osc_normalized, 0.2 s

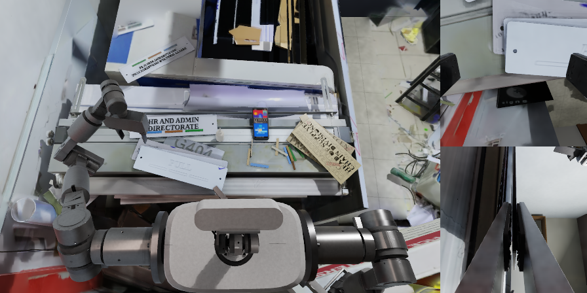R 243 46 20, 77 64 1, -2 1 100, 3. L 437 395 167, -15 3 -99, -19 -98 0, 93. Camera -10 34 1238, 35 0 -94, -1 -100 0

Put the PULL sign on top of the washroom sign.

[0.001, -0.004, -0.048, 0.000, 0.000, 0.000, 1.00, 0.025, 0.039, 0.011, 0.006, -0.008, -0.011, -1.00]
